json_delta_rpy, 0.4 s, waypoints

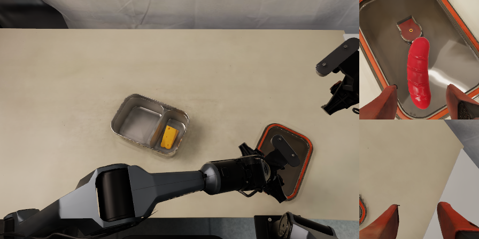R 305 -409 277, 60 -24 -77, 45 -69 56, 42. L 163 -272 64, 26 -45 -86, -87 -50 0, 49. Camera -16 -34 738, 45 0 -90, -1 -100 0

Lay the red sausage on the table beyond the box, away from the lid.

{"right": {"position": {"x": 0.1, "y": -0.1, "z": -0.1}}, "left": {"position": {"x": 17.0, "y": -23.5, "z": -33.7}, "rotation": {"roll": -1.3, "pitch": -0.5, "yaw": 0.5}, "grip": 0.48}}
